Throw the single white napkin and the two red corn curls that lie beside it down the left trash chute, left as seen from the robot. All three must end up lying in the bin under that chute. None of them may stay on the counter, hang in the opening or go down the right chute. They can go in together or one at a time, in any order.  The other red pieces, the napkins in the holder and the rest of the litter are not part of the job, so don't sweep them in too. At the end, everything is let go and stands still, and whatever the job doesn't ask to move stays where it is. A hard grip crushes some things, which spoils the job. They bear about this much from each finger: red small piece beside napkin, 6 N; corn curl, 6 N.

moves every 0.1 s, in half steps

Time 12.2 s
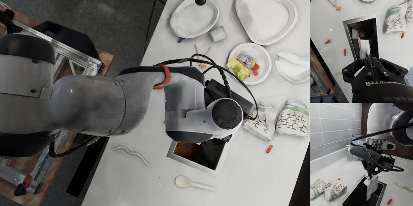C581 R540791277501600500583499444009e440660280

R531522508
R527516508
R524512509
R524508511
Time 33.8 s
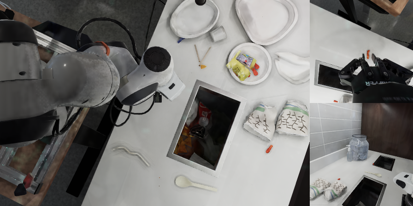C581 R500813316500600500499500600033e437658285

hold
hold
hold
hold
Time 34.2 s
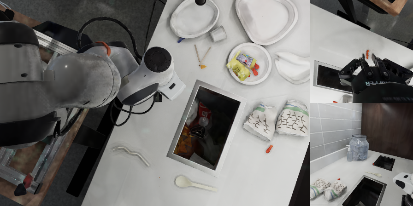C581 R501813316500600501500499600033e438658284

hold
R499506497
R499512497
R501518498
R502522501
R502524505
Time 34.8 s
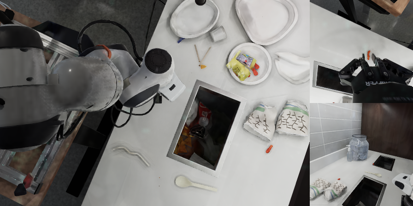C581 R500815315499600500499500600033e439659283

R504522506
R503516508
R504510506
R504506506
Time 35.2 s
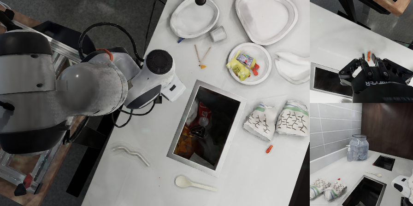C581 R500817316498600500499500600033e442660282

R505502504
R505502504
R503502503
R503502503
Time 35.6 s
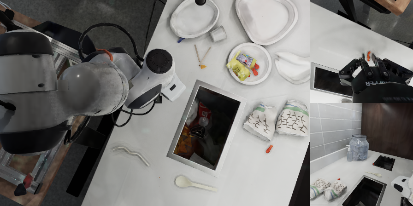C581 R500817316499600500499500600033e443661282

R503500503
hold
hold
hold
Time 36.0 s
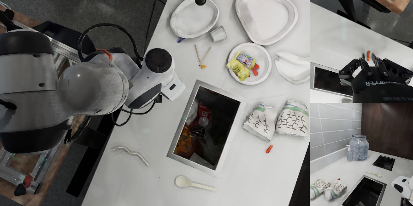C581 R501818316500600500500500600033e443661282

hold
hold
R498502499
R498504499
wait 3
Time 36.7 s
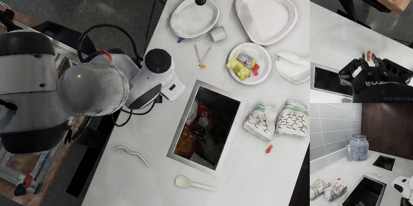C581 R501818316500600500500500600033e443661282

hold
R499500502500500500476
R499500502500500500476
R497502501500500500478
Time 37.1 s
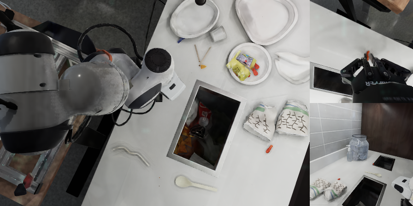C581 R501818317500600500500500600015e443661282

R497502497500500500489
R496502494
R496502494
R496502494
R496502494
R496502494
R496502494
R496502494
R495502496
R500482494
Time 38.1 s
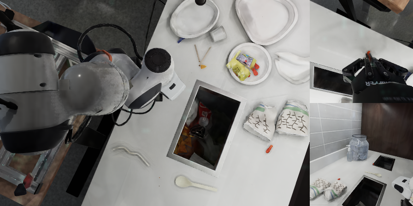C581 R501818317501600500500500600008e443661282

R504460491
R529456479
R552456460496498500500
R556466455493496502500
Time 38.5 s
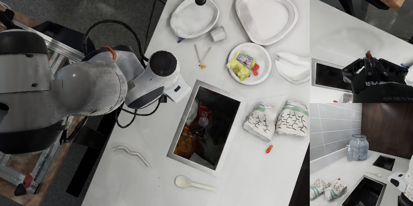C581 R506814315501600502501498600008e441660281

R568474455495496502500
R575480460497496503500
R577488465
R582494465500496504500
